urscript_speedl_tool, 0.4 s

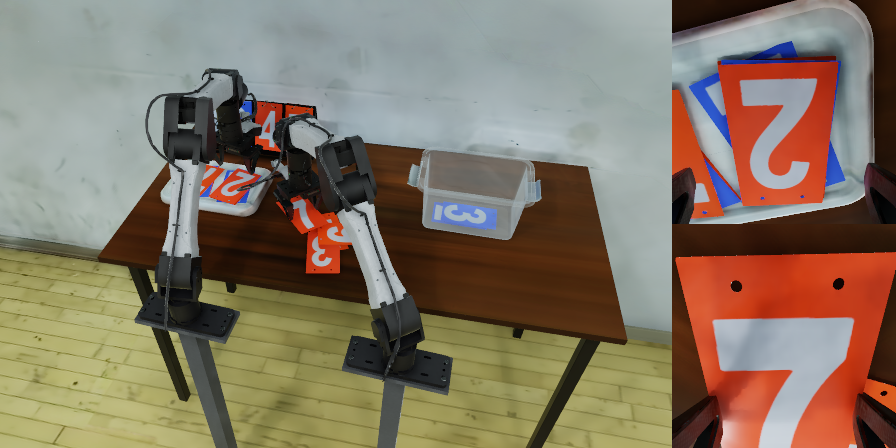R -90 905 1036, 0 100 -1, 85 0 53, 73. L -271 862 1173, 0 100 -1, 90 0 -44, 96. Camera 943, 0 68 74, 100 0 0

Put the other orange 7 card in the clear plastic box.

speedl(in_tool([0.002, -0.001, 0.004, 0.02, -0.01, 0.00]), a=5) # right
rq_move(73) # right
speedl(in_tool([0.000, 0.000, 0.000, 0.00, 0.00, 0.00]), a=5) # left
rq_move(4) # left
